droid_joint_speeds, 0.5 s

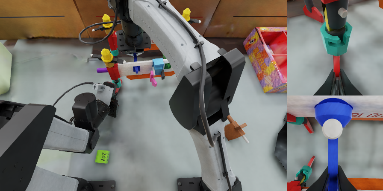R joints 29 135 139 -81 6 23, 448 29 152, 25 2 -97, 9 -100 0, 10. L joints -7 102 14 59 11 7, 342 122 22, 82 -31 -48, -36 -93 -1, 7. Camera 80 6 553, 43 -1 -90, -3 -100 0

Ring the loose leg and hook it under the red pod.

[0.00, 0.00, 0.00, 0.00, 0.00, 0.00, 1.00, -0.01, 0.01, 0.00, 0.02, -0.01, -0.02, 1.00]
